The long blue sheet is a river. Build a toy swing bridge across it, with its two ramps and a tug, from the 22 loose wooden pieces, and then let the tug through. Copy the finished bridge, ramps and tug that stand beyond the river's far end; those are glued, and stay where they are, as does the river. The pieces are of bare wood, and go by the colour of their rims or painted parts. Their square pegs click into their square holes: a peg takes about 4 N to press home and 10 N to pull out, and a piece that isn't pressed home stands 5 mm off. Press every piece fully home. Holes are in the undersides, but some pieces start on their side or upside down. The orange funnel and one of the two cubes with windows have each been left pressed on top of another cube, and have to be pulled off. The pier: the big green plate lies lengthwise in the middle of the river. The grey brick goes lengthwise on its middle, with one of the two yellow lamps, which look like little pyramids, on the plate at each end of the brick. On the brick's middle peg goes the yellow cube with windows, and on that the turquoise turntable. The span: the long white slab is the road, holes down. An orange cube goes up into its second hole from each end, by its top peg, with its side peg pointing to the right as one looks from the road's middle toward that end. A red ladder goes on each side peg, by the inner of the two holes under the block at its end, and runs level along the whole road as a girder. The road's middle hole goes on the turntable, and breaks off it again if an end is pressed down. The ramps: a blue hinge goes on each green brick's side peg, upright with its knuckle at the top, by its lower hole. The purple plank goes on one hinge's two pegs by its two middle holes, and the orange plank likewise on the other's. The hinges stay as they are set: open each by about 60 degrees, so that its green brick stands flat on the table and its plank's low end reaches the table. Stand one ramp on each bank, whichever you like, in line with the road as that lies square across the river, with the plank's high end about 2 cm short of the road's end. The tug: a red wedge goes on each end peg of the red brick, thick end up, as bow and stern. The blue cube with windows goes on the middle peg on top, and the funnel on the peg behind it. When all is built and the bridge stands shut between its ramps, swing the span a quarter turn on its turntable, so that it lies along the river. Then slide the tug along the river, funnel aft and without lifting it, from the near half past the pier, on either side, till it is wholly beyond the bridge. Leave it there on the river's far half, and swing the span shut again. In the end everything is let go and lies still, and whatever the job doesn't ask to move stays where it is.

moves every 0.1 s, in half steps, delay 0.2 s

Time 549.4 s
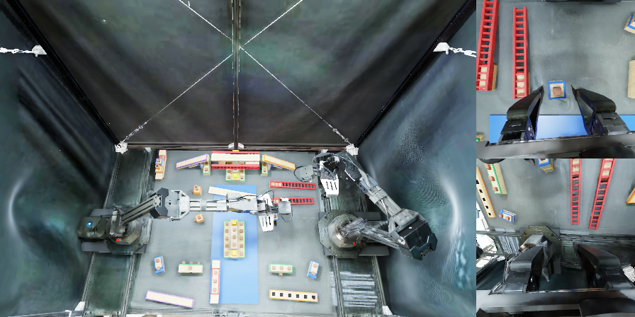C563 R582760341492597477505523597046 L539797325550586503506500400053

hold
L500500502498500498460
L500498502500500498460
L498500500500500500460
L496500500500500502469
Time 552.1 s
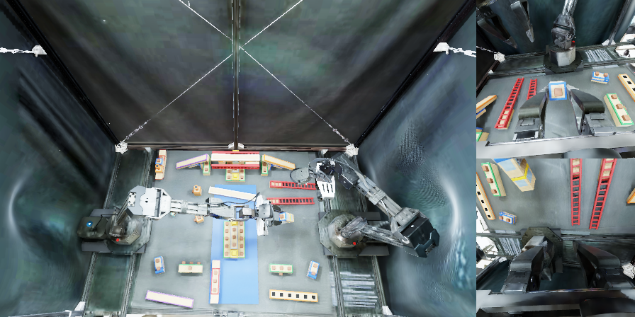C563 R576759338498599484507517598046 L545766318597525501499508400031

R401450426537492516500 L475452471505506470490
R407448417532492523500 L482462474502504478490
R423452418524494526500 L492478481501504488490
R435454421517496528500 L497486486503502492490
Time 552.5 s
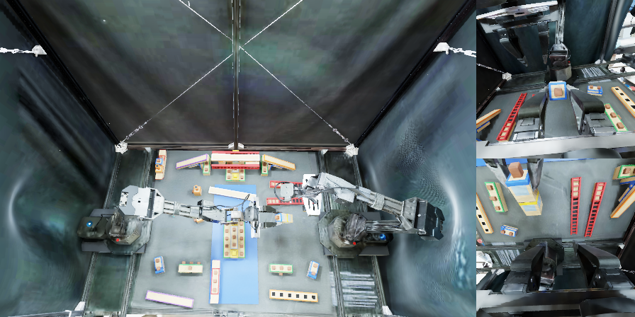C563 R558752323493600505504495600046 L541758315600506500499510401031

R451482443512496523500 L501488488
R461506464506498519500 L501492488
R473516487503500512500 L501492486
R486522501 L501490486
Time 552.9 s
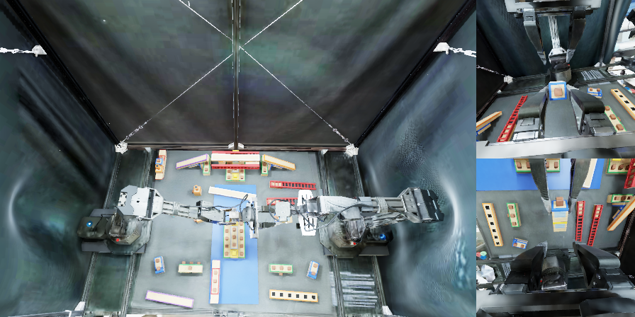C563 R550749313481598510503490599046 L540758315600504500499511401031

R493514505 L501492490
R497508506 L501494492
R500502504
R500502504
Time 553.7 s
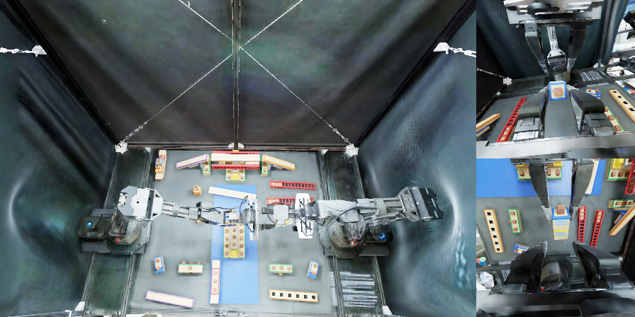C563 R549752313480597511503490599046 L540757313600503499499511401031

hold
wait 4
R496510504502498498500
R491522507502496498500
R489540509
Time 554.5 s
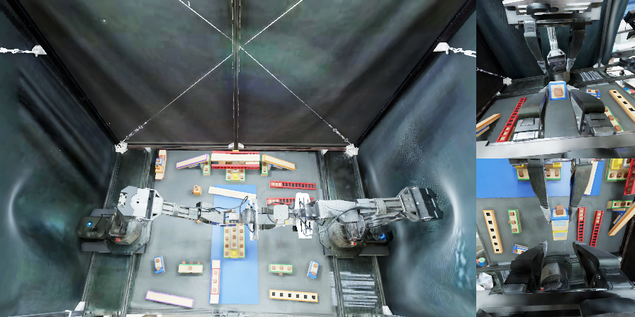C563 R549752313479597511503489599046 L540757313600503499498512401031

R489554509
R491544509
R493534507
R497518506
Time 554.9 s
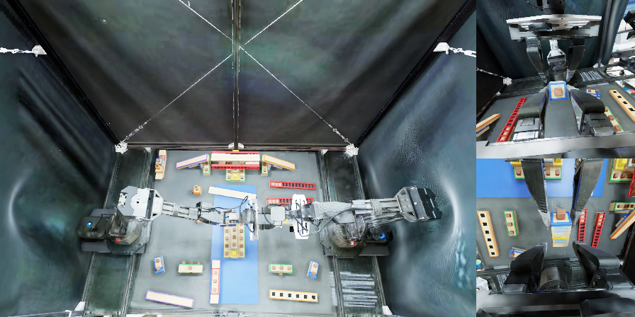C563 R547759314479597511502489599046 L540757313600503499498512401031

R500508504
hold
hold
hold
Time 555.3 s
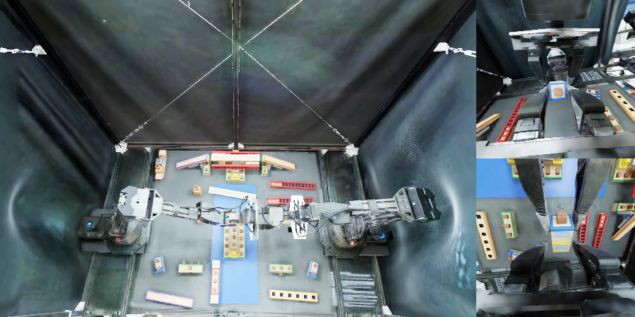C563 R547761314479597511502489599046 L540757313600503499498512401031

R500502504
hold
hold
hold
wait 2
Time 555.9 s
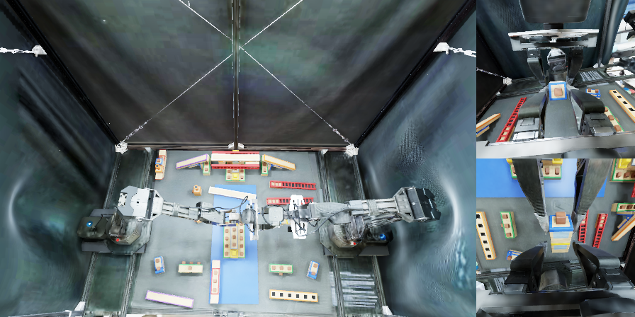C563 R547762315480597512502489599046 L540757313600503499498512401031

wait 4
R500500500500498498460
R500500500500500498460
R500498500500500498468
R500498498500500500471
R500498500500500500471
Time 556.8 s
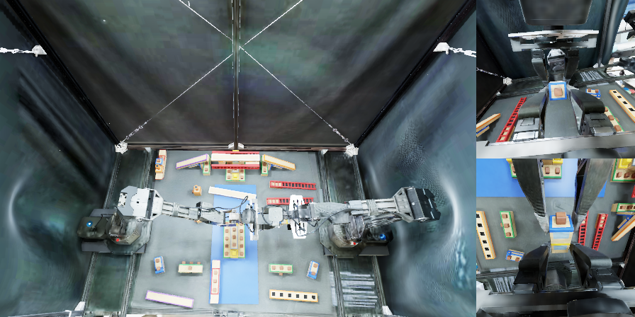C563 R547762315480597512501488599031 L540757313600503499498512401031

R500498500500500500471
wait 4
R506500501 L498494500
R512502499498500498490 L496488496500502498490
R516506500498500496490 L496484496
R520508500499502494490 L496484496500502496490
R524512502501502492490 L494482497
R530516503499502490490 L495480491
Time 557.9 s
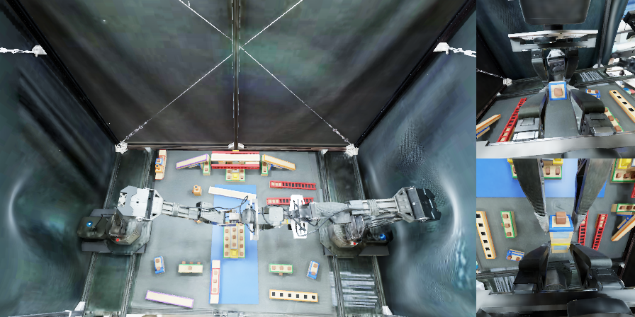C563 R547761314479597511501489599031 L540756313600503498498512401031

R532520503499502490490 L488478495
R536524501499502488490 L484476495
R530522503501502492490 L482480494
R518516502 L482504494
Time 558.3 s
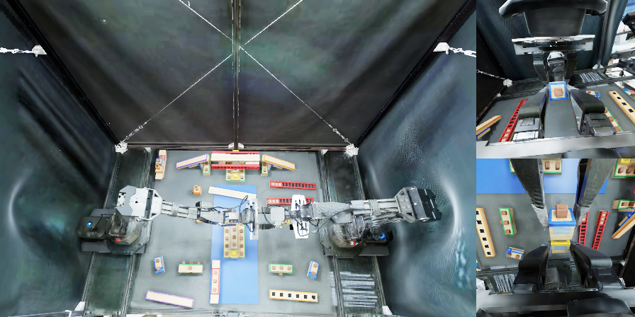C563 R551764315485598511502489599031 L539751312600499498498512401031

R510510501 L486516495
R504508500 L490518495
R502504500 L492518497
L494522499
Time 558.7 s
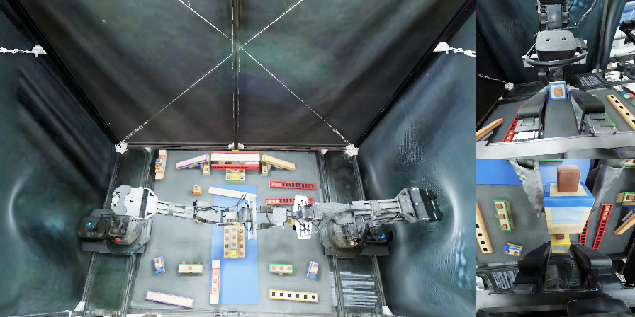C563 R553765315485598511501489599031 L538750312600499498498512401031

R502504500 L494520497
R502504500 L494518497
L496516498
L498510496
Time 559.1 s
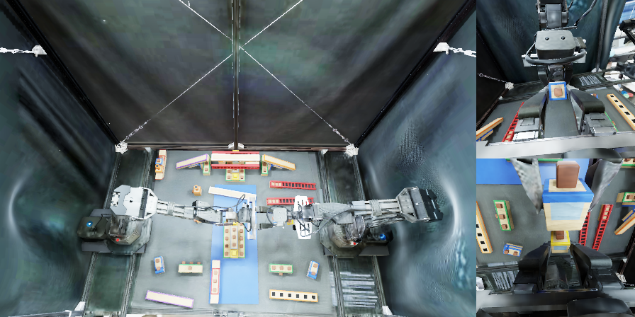C563 R553765315485598511502489599031 L538751312600500498498512401031

L500508500
L500504498
L500508500
L500506502
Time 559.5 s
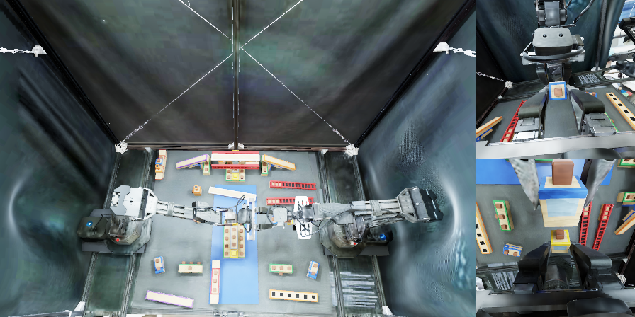C563 R553765315485598511502489599031 L537752312600501498498512401031

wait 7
L488494497
L473488493
L467506489511500515490
L467526483521502528490
L471556469530506543490
L472572461533512549490
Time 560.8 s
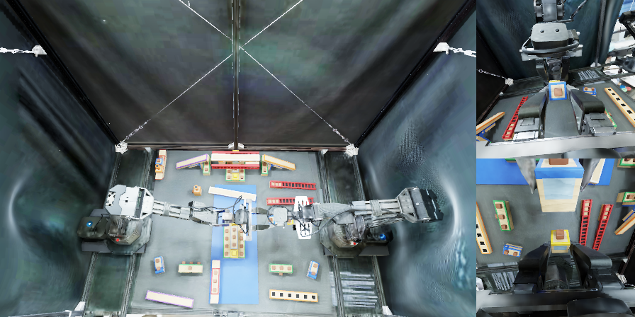C563 R553765315485598511502489599031 L533755311599510498496518402031

L466580455533518553490
L463572448531524551490
L457560444528530547490
L452548437526534545490
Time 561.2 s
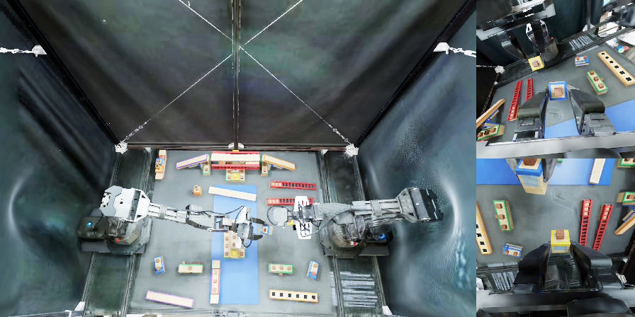C563 R553765315485598511502489599031 L526771303590543493477533409031

L444542432522540542490
L439534428516544542490
L433524425512546539490
L429516423511548537490
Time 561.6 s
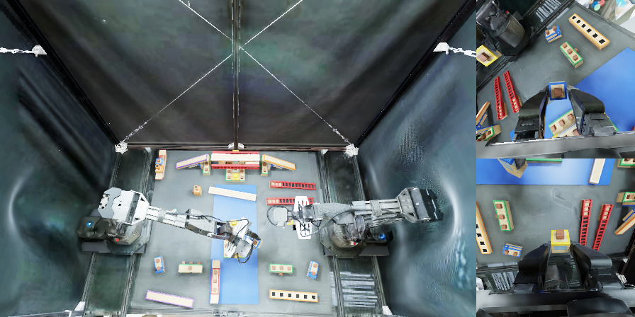C563 R553765315485598511502489599031 L515782293570569483446536424031

L423508420507552535490
L417502420503556532490
L415490422499558528490
L413486423495558528490
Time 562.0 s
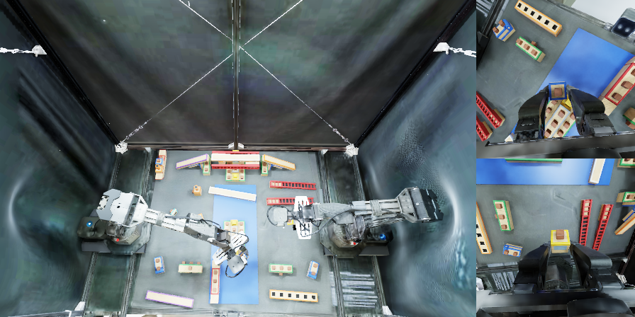C563 R553765315485598511502489599031 L500787280543585469417523449031

L412478427492558525490
L412474431490558523490
L423480440488550519490
L434488450489544515490
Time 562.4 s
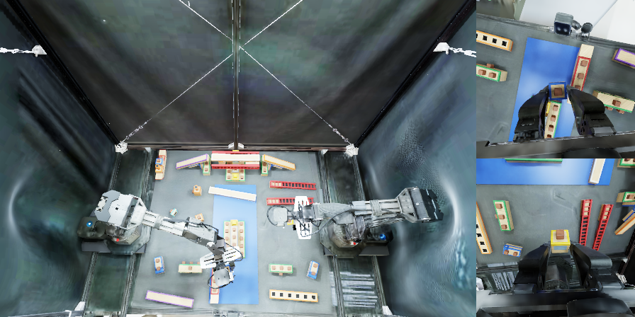C563 R553765315485598511502489599031 L484786269514589456402506482031

L463512466491528507490
L484534478494514503490
L495542491496504504490
L494540495
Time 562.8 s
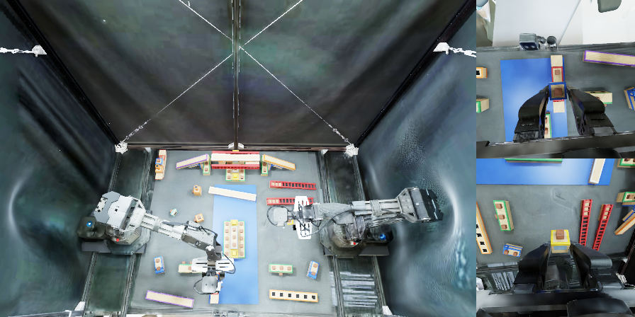C563 R553765315485598511502489599031 L477787262500587451400501502031

L494524495
L496514498
L498508498
L496508498
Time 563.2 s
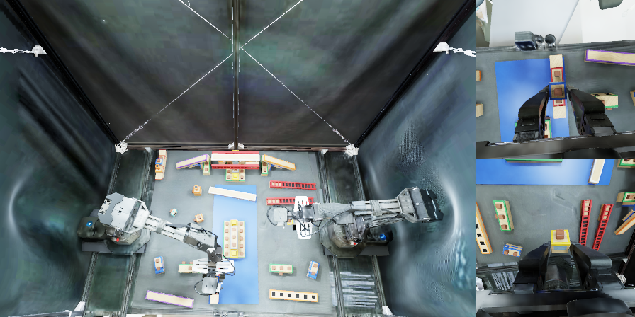C563 R553765315485598511502489599031 L477791262500587451400501502031

L498508498
L496508498
L496506500
L496504500
hold
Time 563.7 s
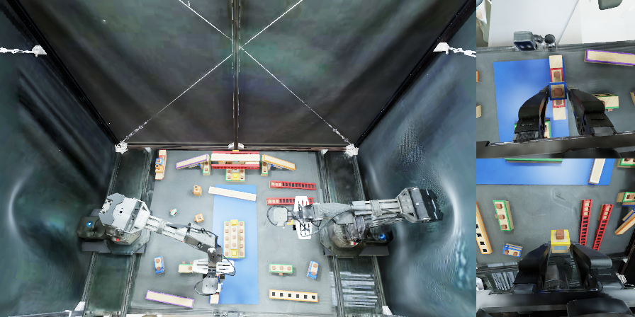C563 R553765315485598511502489599031 L476792262499587450400500502031

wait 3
L502502504
L502506504502498500490
L500508504
L498512504502500504490
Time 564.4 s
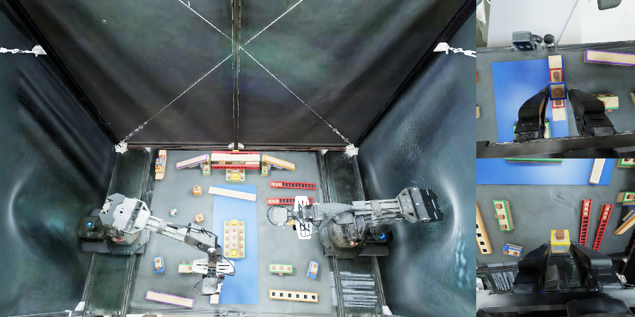C563 R553765315485598511502489599031 L476792262498587450400499502031

L498512504
L500510502
L500512504502498502490
L500514504
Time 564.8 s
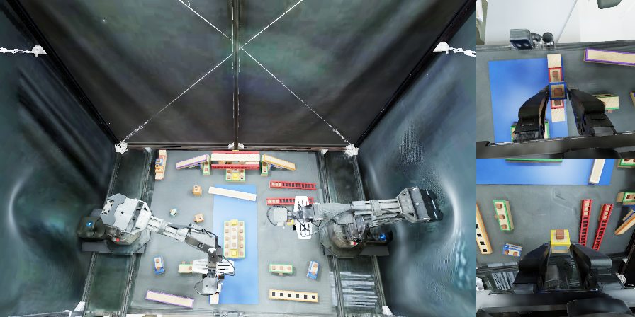C563 R553765315485598511502489599031 L476794262497587450400498502031

L498510502
L498506502502500502490
L498510504
L497516506504502502490
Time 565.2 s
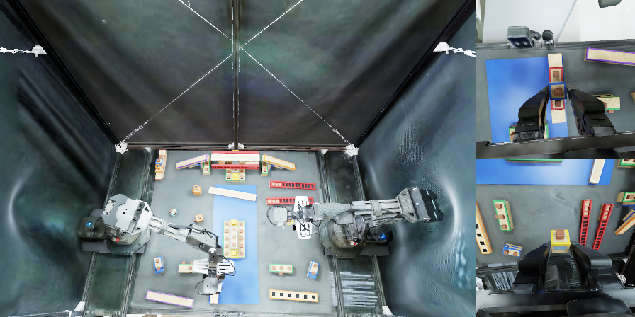C563 R553765315485598511502489599031 L476795262497587451400497502031

L497522510506502501490
L497526512506502499490
L493532515508504499490
L491536513508504499490
L492540517508504501490
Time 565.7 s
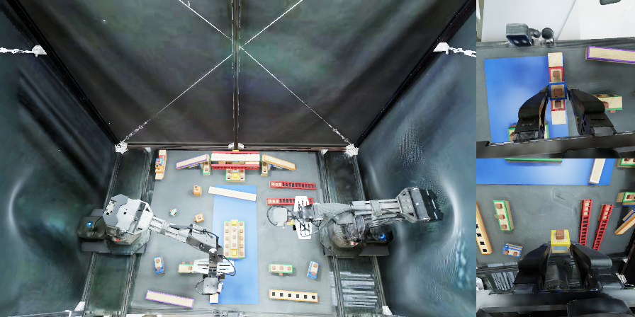C563 R553765315485598511502489599031 L476796262497587451400498502031

L492542519510504501490
L492542517510504501490
L492540517508502503490
L495528512506500503490
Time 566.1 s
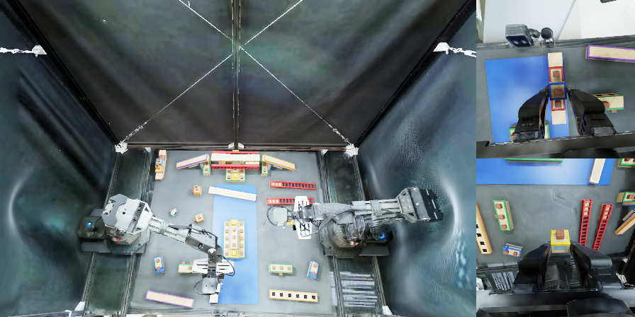C563 R553765315485598511502489599031 L476796262498587451400500504031

L500514504502498502490
L500506500500496502490
L503496494496496500490
L502498496
hold
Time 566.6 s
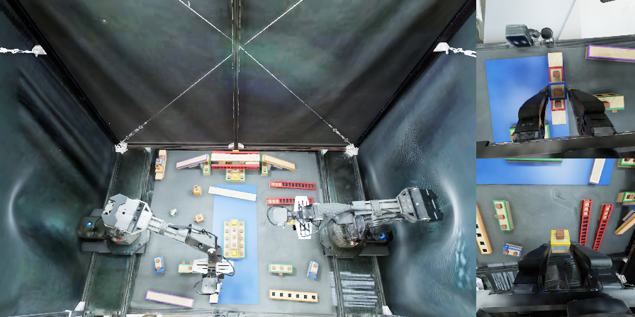C563 R553765315485598511502489599031 L476796262498587451400500503031

hold
hold
R506506501 L500500498500498502523
R516512502 L500502498500500500523
R499510510509516495490 L500500498500500500520
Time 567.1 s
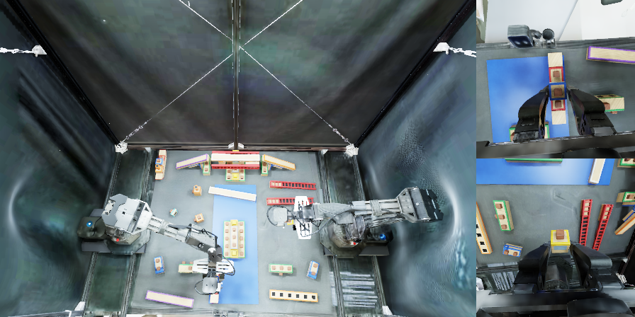C563 R553765315485598511502489599031 L476796262499587450400500502033

R480504516515532491490
R450498519523546490490
R426486521531552493490
R412486518534552499490 L504480504
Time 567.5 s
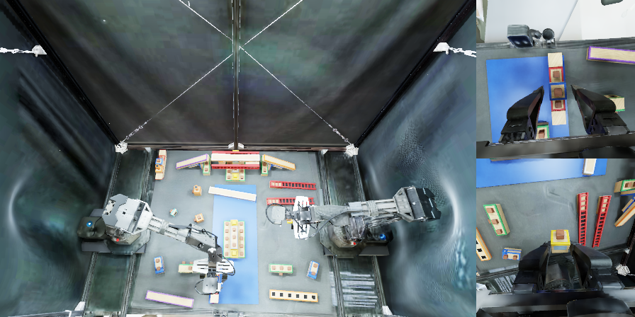C563 R552767317493598520519481596031 L476796262499587450400500502053

R410488516538550504490 L511460513500500496500
R409492509539548510490 L506430525
R407494505543548516490 L501402534501500494500
R408496499542546522490 L465400505507502495500
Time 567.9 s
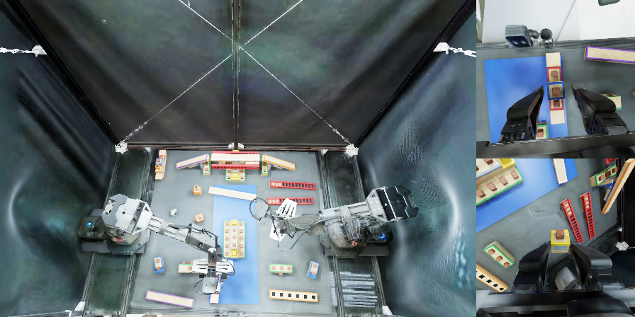C563 R537767320504591542550462578031 L475793263497587451400498503053

R408498495544542526490 L428412471510506497500
R410500491543538530490 L404428451512510499500
R411502485543536534490 L392448450514512501500
R416504480545534538490 L411462467512510499500
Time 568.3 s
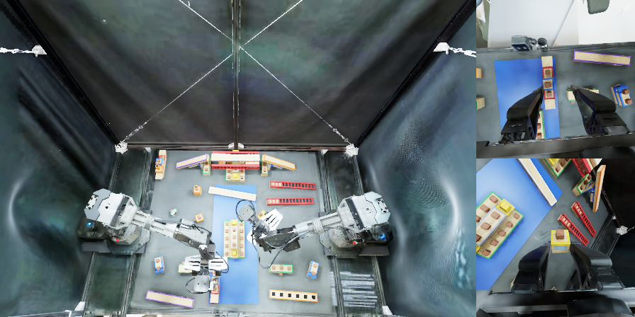C563 R520769319508576564576454545031 L463777260496589456400498505053

R416506476544532542490 L427472481510506499500
R422510471542528546490 L449484491508504501500
R425508469541526550490 L460492494506504501500
R431508465539520552490 L480498498
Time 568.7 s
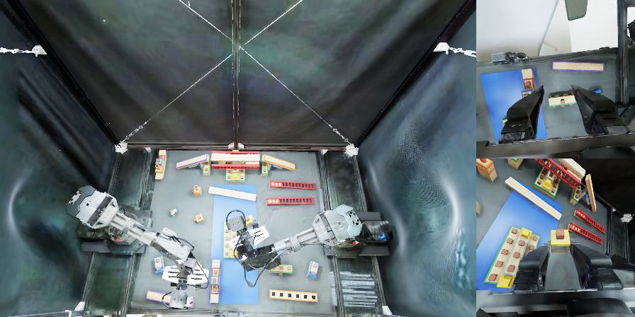C563 R509774315507562578591464520031 L452773256494592460400497508053

R437508462537518552490 L490498499
R449514465532512547490 L496498502
R459524468526510543490
R474528481515504528490
